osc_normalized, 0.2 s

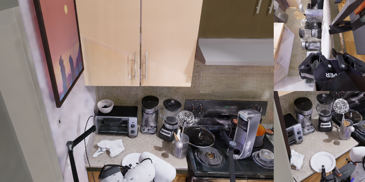R 238 197 14, 85 -52 -1, -1 0 -100, 46. Camera -934 46 1397, 87 7 -49, 8 -100 0

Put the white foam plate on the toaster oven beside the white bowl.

[0.000, 0.000, 0.000, 0.000, 0.000, 0.000, -0.11]
